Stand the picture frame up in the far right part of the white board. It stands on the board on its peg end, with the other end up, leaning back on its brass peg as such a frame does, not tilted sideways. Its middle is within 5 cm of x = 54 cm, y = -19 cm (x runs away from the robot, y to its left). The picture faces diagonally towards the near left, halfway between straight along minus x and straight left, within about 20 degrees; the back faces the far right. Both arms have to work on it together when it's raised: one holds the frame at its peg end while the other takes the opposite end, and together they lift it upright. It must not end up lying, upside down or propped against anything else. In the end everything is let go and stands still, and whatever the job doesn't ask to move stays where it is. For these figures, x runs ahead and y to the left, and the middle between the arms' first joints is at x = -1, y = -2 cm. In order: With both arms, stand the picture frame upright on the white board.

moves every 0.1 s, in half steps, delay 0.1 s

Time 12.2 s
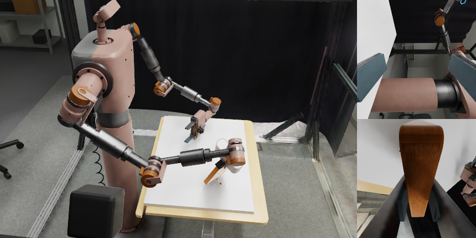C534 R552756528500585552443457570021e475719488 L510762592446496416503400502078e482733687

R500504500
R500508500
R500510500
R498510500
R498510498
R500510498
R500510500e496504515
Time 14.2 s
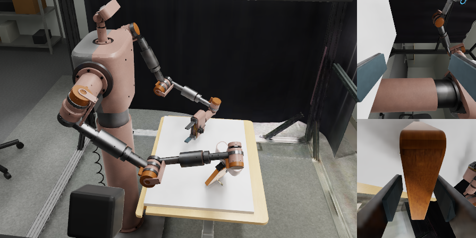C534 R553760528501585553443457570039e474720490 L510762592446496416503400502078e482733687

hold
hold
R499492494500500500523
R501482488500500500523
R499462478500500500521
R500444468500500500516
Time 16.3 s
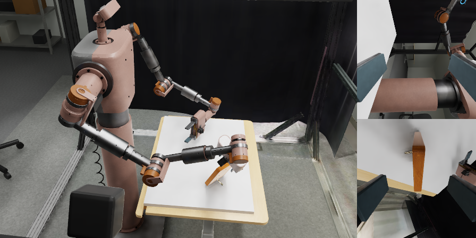C534 R552743518501585552443457570078e478714486 L510762592446496416503400502078e482733687

hold
hold
hold
hold
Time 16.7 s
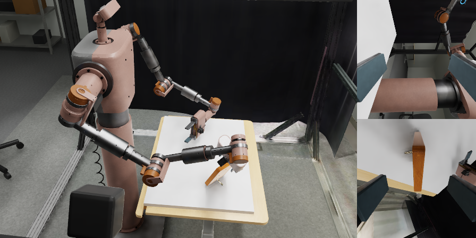C534 R552743518501585552443457570078e478714486 L510762592446496416503400502078e482733687

done
